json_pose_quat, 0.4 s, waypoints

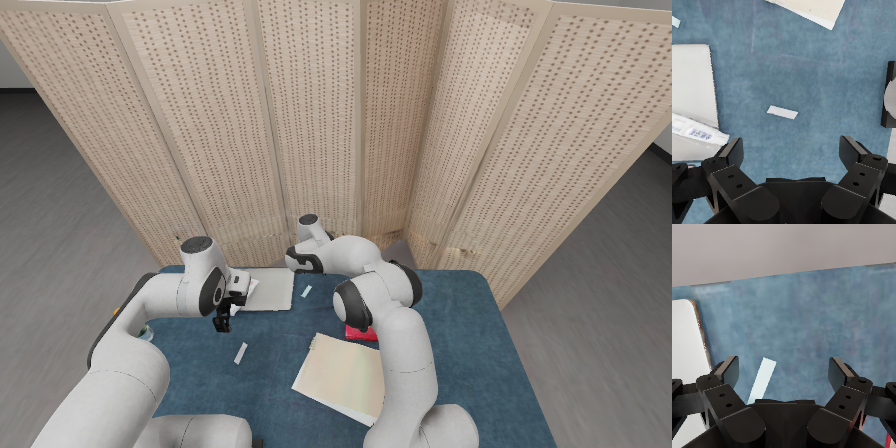R 642 25 76, 0 -1 -100, -15 -99 1, 79. L 326 250 306, -3 0 -100, -100 -1 3, 85. Camera -116 -64 1161, 70 -1 -72, -1 -100 0
{"right": {"position": [0.642, 0.025, 0.076], "rotation": [0.005, 0.997, -0.074, 0.001], "gripper": 0.079}, "left": {"position": [0.326, 0.250, 0.306], "rotation": [0.008, 0.709, -0.705, -0.009], "gripper": 0.085}}

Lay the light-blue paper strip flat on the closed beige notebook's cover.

{"right": {"position": [0.615, 0.038, 0.076], "rotation": [0.000, 0.994, 0.110, -0.001], "gripper": 0.070}}
